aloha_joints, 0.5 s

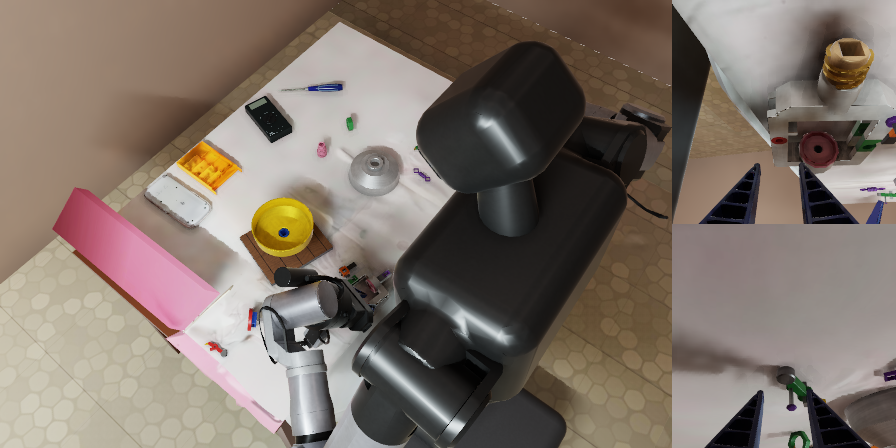R joints 15 -52 -12 -93 -78 49 54, 316 -453 27, 47 18 -86, -27 96 5, 32. L joints -9 32 -28 -121 59 85 -30, 186 26 50, -14 -54 -83, 97 -25 0, 29. Camera -42 415 1153, 32 -39 -86, -78 -62 -1
[-0.161, 0.553, -0.487, -2.114, 1.036, 1.481, -0.522, 0.28, 0.269, -0.909, -0.205, -1.630, -1.368, 0.860, 0.934, 0.31]

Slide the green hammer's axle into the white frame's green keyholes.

[-0.161, 0.553, -0.487, -2.114, 1.036, 1.481, -0.522, 0.30, 0.242, -0.884, -0.175, -1.597, -1.345, 0.835, 0.917, 0.31]
